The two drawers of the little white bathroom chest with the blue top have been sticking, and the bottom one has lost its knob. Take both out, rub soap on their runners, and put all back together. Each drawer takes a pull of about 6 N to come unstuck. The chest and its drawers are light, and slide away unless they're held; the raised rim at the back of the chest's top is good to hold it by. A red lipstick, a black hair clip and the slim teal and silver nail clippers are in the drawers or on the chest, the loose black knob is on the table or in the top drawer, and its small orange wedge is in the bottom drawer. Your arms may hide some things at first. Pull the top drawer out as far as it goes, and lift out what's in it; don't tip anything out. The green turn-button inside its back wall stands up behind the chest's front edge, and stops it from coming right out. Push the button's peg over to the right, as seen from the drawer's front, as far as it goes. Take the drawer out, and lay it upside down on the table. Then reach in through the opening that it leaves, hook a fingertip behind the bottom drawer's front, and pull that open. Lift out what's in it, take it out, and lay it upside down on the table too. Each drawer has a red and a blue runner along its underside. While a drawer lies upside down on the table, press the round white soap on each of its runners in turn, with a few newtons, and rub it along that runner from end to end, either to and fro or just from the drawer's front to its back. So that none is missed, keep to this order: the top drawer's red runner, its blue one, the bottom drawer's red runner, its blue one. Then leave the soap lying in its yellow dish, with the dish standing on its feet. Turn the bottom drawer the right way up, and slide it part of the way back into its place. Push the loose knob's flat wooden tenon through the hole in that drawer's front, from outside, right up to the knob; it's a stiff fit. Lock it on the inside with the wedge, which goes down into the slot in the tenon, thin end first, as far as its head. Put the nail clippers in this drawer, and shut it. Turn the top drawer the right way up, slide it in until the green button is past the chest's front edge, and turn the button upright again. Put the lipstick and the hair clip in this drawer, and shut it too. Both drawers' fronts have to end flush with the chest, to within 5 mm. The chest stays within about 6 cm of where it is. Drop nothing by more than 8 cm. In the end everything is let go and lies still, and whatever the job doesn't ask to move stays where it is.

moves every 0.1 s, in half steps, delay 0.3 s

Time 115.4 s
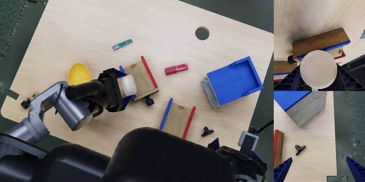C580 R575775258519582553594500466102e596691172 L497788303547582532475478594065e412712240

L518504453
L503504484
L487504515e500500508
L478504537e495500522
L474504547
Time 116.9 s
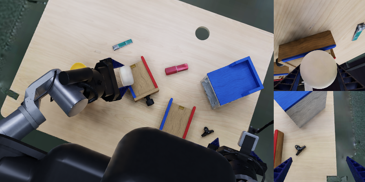C580 R575775258519582553594500466102e596691172 L493788315549582530475480595065e410711250

L478488531e498498508
L487472511
L523476483500508498490
L550486468502514496490
L558494459502516498490
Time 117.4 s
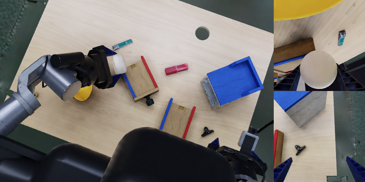C580 R575775258519582553594500466102e596691172 L487787322547583530475480595065e410710255

L560492459502516498490
L562490459502518498490
L560490461502516498490
L560490461502516496490e531518489
L562492457500518496490e533518488
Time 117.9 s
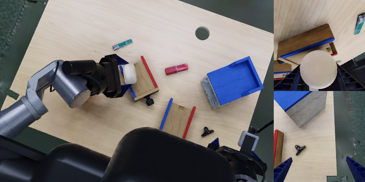C580 R575775258519582553594500466102e596691172 L499786311550583523489480597065e413712254

L556492461500516498490
L556494463502514498490
L560492459502516498490
L558492459500516498490
L556494461502516498490
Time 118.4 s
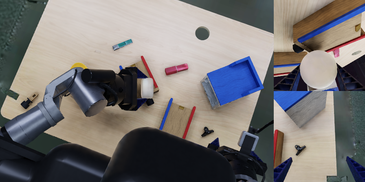C580 R575775258519582553594500466102e596691172 L514786299554583515504480598065e421716253

L558496459502516498490
L558494459500516498490
L556494461502516498490
L556494461502516498490
L554494461500514498490
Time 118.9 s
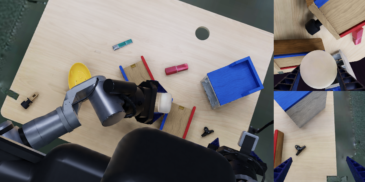C580 R575775258519582553594500466102e596691172 L527786288556583507517480597065e428718253

L535494480502510498490
L527494483502508498490
L529496483500508498490
L531494481500508498490
L525494487
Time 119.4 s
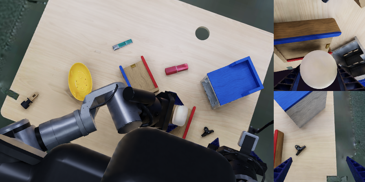C580 R575775258519582553594500466102e596691172 L536786280556583502528480594065e435719255

L521494489502504498490e507496520
L518494491e503494528
L514496495502506498490
L516494493
L516494495500504498490
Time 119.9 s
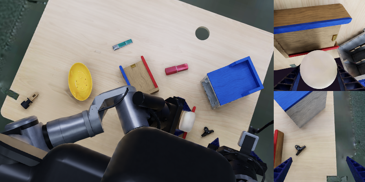C580 R575775258519582553594500466102e596691172 L542786275556583499532480593065e438719257

L516494495
L510494498
L508494500e500498510
L506492502e500498510
L504494504
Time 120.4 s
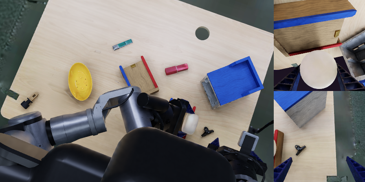C580 R575775258519582553594500466102e596691172 L544786274556583497535480592065e439719259

L506494502
L506494502
L506494502
L506494502
L506494502
L504494500
L504496500
L502496500
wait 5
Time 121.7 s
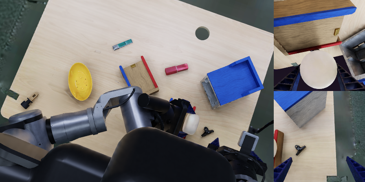C580 R575775258519582553594500466102e596691172 L544786274557582497534479592065e439719259

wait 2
L496510492
L491518484
L485518469
L484512461
L484506457
L484504457
L484504455
L482504455e479498483
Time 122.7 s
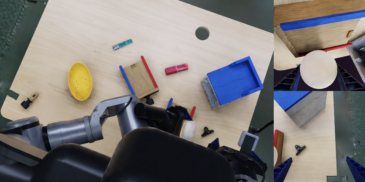C580 R575775258519582553594500466102e596691172 L542788267557582497534479592065e436719255

L495504488e494498510
L507504522
L512504543
L512504547
L514504547
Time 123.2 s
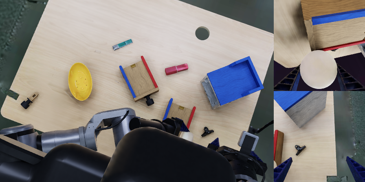C580 R575775258519582553594500466102e596691172 L541788263557582496535480592065e435719254

L514504547
L514504547
L514504545
L512504545
L512504547
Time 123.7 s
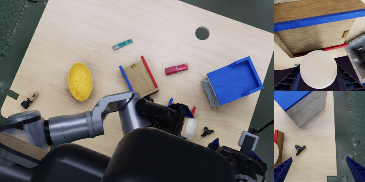C580 R575775258519582553594500466102e596691172 L544788273557582496535480592065e439718261

L514504547e520486541
L514504547e520484541
L512504545
L512504545
L483494523
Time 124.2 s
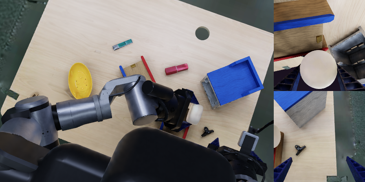C580 R575775258519582553594500466102e596691172 L548788284557582497534480592065e443716269

L454482502
L439488487
L437496483
L441502485
L443502483
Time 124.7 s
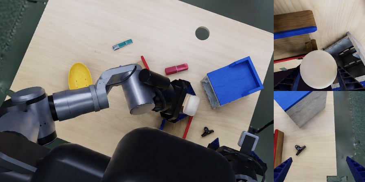C580 R575775258519582553594500466102e596691172 L542786288557582497535479592065e439714272

L439502479
L449504482
L473504473
L484506459
L484508453
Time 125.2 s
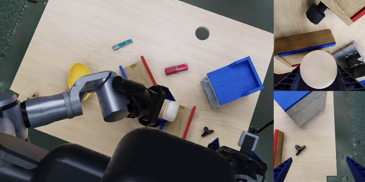C580 R575775258519582553594500466102e596691172 L526787283556583497535480592065e425713267

L484506457
L486504461e484506459
L484506459e486506457
L484504457
L484504455
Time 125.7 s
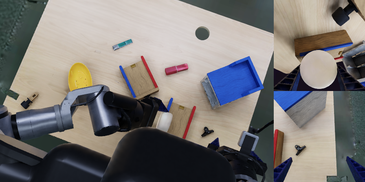C580 R575775258519582553594500466102e596691172 L523788274557582497535479591065e420713260

L495504486
L505504520
L512504543
L512504547
L512504547
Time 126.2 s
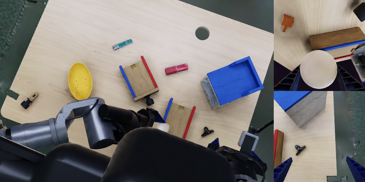C580 R575775258519582553594500466102e596691172 L522788269557582496534480592065e418714256

L514504547
L514504547e523504519
L512504545e523504517
L512504545
L512504545
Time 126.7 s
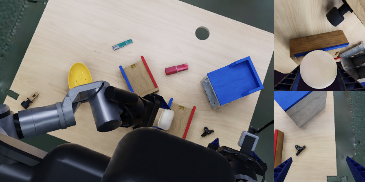C580 R575775258519582553594500466102e596691172 L526788281557582497535479591065e424714264

L512504545
L512504545
L507504530
L505504524
L507504524
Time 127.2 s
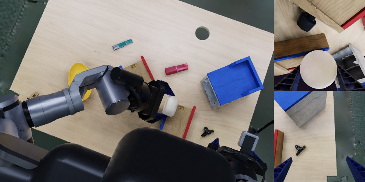C580 R575775258519582553594500466102e596691172 L530788290557582497535480592065e428713269

L507504528
L503504520
L500488510
L498472504
L500476504
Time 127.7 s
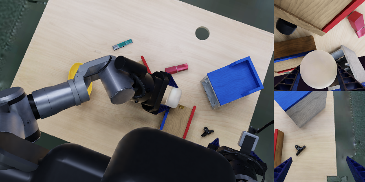C580 R575775258519582553594500466102e596691172 L532788296557582497535479592065e431713273

L500492502
Le502504492
hold
hold
hold
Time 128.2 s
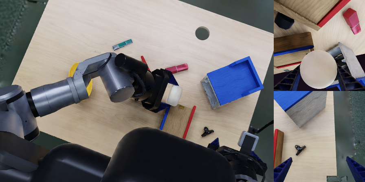C580 R575775258519582553594500466102e596692172 L531785296557582497535479591065e431712273

hold
R473510511 L490500502508506500490
R449520522 L480500503516512501490
R435526525496500502500 L474502505520514503490
R459518516 L484500501512510501490
R459516520 L484498499512510501490
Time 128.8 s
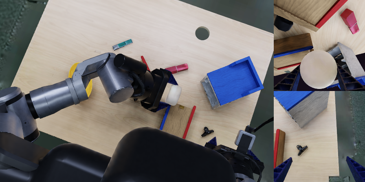C580 R568777260519583553594500465102e592697175 L529785297556583500540473588065e429712272

R449524522498500500500 L478500503516512501490
R437526525496500502500 L474500501518514501490
R461516516 L482502501512510503490
R461516518 L484500499510510502490
R449524522496500500500 L478498503516514501490
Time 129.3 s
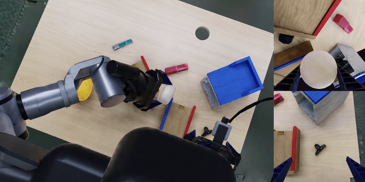C580 R556782265519584551594500465102e582708181 L524785298556583506548462579065e424711272

R437526525 L474500505518514501490
R461516518e459522520 L482502499512508501490
R459518516496500500500e457518520 L484500499512510501490
R449524522 L478500501516514503490
R439526527496500502500 L472500505518514503490
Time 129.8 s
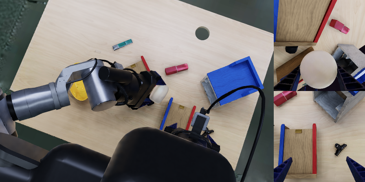C580 R544787271518585549594500465102e571715189 L519784299556582511556453569065e419708272

R461518514 L484500499512510501490
R488506505 L476500501516514501490
L466498504526520501490
L458502506528522503490e463486482
Re513500515 L462500500526522503490
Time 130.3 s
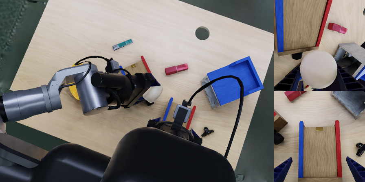C580 R534791274518587547594500465102e562719195 L513784300557580517565443550065e412705270

Re515498515 L460498506528520501490
L460498504528522501490
L458502500528524503490
L460500502528524503490
L460500502526524503490
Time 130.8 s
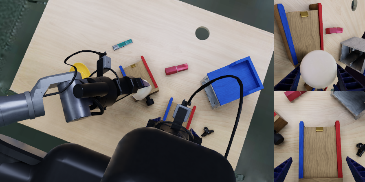C580 R534791275518587547594500465102e563718196 L504783302560576526573435522065e404701267

L460500504526524503490
Re512498511 L458502504526524503490
Re511498513 L454504504526524503490
L454504504526524503490
L454504504526526505490
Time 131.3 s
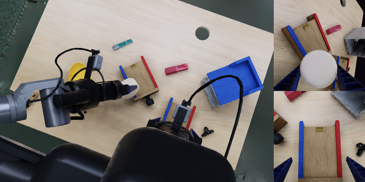C580 R534791274518587547593500464102e564718196 L494782303565570530575435487065e397695266

L456502504524526505490
L456502506524526505490
L454502506524526505490
L454504506522528505490
L454504506522528505490
